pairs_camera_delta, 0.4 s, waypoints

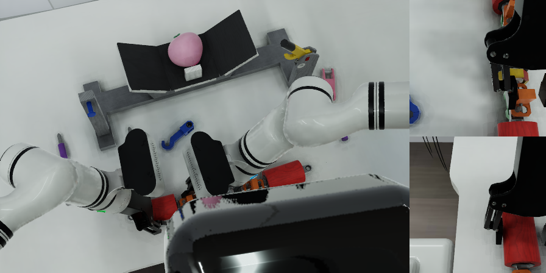R -21 115 897, -48 47 74, -31 -88 36, 30. L -88 126 912, 36 26 90, 25 90 -36, 54. Camera 922, 0 -37 -93

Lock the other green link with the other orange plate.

R: position x=+16 y=-28 z=-22 rotation rx=-1.2 ry=+4.6 rz=+4.8 grip=+1 | L: position x=-2 y=-21 z=-32 rotation rx=-0.3 ry=+0.4 rz=+0.5 grip=+1
